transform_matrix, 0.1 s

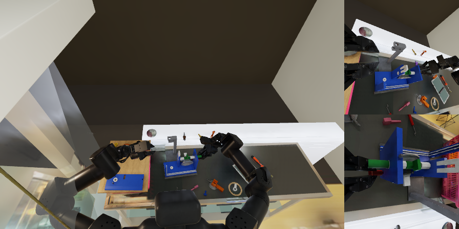R 527 -212 71, -6 50 -86, 99 12 0, 10. L 466 110 287, 47 -55 -69, -88 -20 -44, 22. Camera -85 24 1179, 68 -4 -73, -3 -100 2
right matrix: -0.098 0.993 -0.061 0.527 0.857 0.115 0.502 -0.212 0.505 -0.003 -0.863 0.071; gripper: 0.010
left matrix: -0.103 -0.876 0.472 0.466 -0.807 -0.204 -0.554 0.110 0.582 -0.438 -0.686 0.287; gripper: 0.022

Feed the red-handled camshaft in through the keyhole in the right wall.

right matrix: -0.136 0.991 0.004 0.525 0.851 0.115 0.512 -0.212 0.506 0.073 -0.859 0.071; gripper: 0.000
left matrix: -0.102 -0.875 0.472 0.466 -0.807 -0.205 -0.553 0.110 0.581 -0.438 -0.686 0.287
